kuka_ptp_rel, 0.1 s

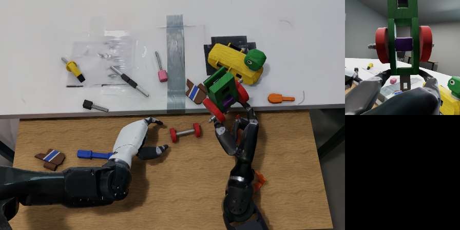R joints -17 -6 24 16 6 -15 -37, 513 -123 115, 70 67 23, 64 -74 19, 52, tips 0 95 172, 1 163 187, -13 98 116, -31 103 119, -51 105 116. L joints -57 31 -95 4 -52 23 60, 487 24 -16, 31 -82 -49, 95 26 18, 54, tips 36 83 177, 37 152 185, 37 94 119, 53 96 115, 70 102 111. Camera 126 -17 905, 42 2 -91, 4 -100 0

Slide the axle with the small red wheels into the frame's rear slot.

R: GRIP(1.6)
L: PTP_REL {A1 -0.16, A2 -0.10, A3 -0.15, A4 0.03, A5 -0.06, A6 0.10, A7 0.08}
L: GRIP(60.5)
